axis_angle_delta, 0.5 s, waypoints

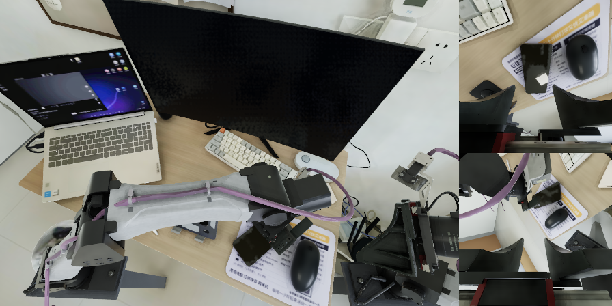R 40 -235 216, 23 73 -65, 31 -68 -66, 49. L 109 -76 72, 14 -22 -97, -78 -63 3, 87. Camera -23 3 626, 54 3 -84, 3 -100 -1

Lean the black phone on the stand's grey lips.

right position: -0.5 -0.1 1.0; rotation: 0.92 -0.33 0.21 2.3; gripper: 4.9
left position: -0.3 0.3 -1.7; rotation: 0.92 -0.40 -0.03 1.7
